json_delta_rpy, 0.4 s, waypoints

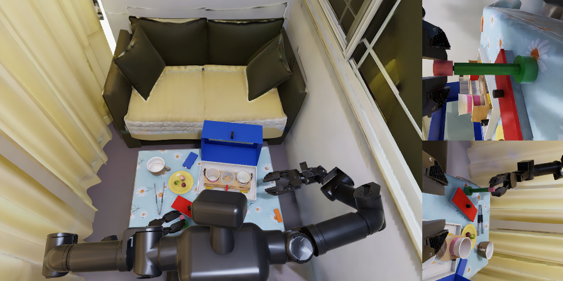R 330 -248 252, -4 95 -32, 100 4 1, 36. L 221 168 148, 47 -81 -36, 87 50 1, 23. Camera -143 45 1392, 54 -3 -84, -5 -100 1

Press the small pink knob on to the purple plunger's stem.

{"right": {"position": {"x": 0.0, "y": 0.0, "z": -0.1}, "grip": 0.44}, "left": {"position": {"x": 0.3, "y": -0.3, "z": 10.7}, "rotation": {"roll": -0.2, "pitch": -0.2, "yaw": 0.0}, "grip": 0.11}}
